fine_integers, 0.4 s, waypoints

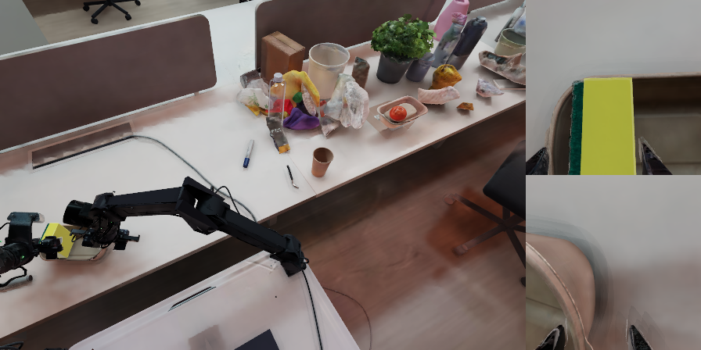R 293 172 36, 14 35 -93, -41 -83 -38, 39. L 357 301 85, 59 -27 -76, -43 -90 -1, 56. Camera -202 -86 862, 51 -28 -82, -46 -89 1
29285,17244,3603,-26859,6161,-817,3939,35686,30136,8461,27525,-6321,10135,5554

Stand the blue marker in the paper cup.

30041,12455,9151,-26771,6456,-1239,4036,33509,30877,11361,27481,-6334,10132,5594
